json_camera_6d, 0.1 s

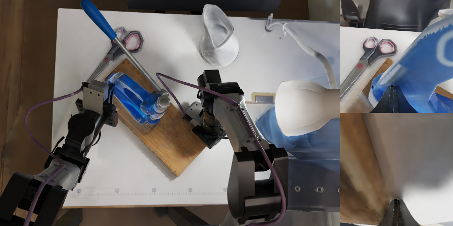R 118 77 1014, 4 48 88, 73 -61 30, 0. L -153 -65 928, 35 -79 50, 93 30 -20, 0. Camera 1004, 14 -14 -98
{"right": {"position": [0.118, 0.077, 1.014], "rotation": [-0.680, -0.630, 0.376, 0.732, -0.613, 0.298], "gripper": 0.000}, "left": {"position": [-0.153, -0.065, 0.928], "rotation": [-0.008, -0.535, -0.845, 0.935, 0.295, -0.196], "gripper": 0.000}}

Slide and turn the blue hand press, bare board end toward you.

{"right": {"position": [0.095, 0.102, 0.994], "rotation": [-0.687, -0.634, 0.355, 0.724, -0.557, 0.406], "gripper": 0.000}, "left": {"position": [-0.126, -0.072, 0.914], "rotation": [-0.008, -0.551, -0.835, 0.872, 0.404, -0.275], "gripper": 0.000}}
